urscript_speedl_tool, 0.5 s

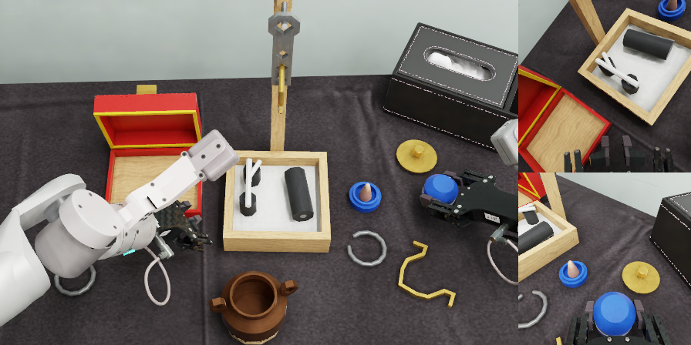R 262 791 501, -61 49 62, 71 0 70, 48. L -96 768 447, 34 77 54, 61 26 -75, 17. Camera 838, 0 83 56, 100 0 0

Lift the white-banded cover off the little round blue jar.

speedl(in_tool([-0.034, -0.001, 0.018, 0.01, 0.01, 0.00]), a=5) # right
rq_move(240) # right
speedl(in_tool([-0.117, -0.036, -0.046, -0.60, -0.27, 1.10]), a=5) # left
rq_move(194) # left
